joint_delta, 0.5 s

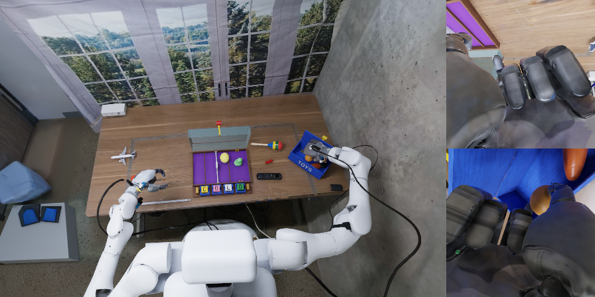R joints -33 -68 -13 -71 -83 60 -6, 563 -501 116, 27 -37 -89, -79 -62 2, 33, tips -45 -147 241, -44 -190 242, -15 -141 140, 8 -146 132, 23 -149 128. L joints 101 37 -31 -142 17 14 -28, 384 281 190, 15 -40 -90, 94 35 0, 40, tips -65 136 233, -64 184 233, -27 144 136, -6 144 133, 13 147 129. Camera -112 -8 1353, 51 0 -86, 0 -100 0

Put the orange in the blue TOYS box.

R557510460544435502431467i500501500 L500500500500500500500502t500501500i500500500
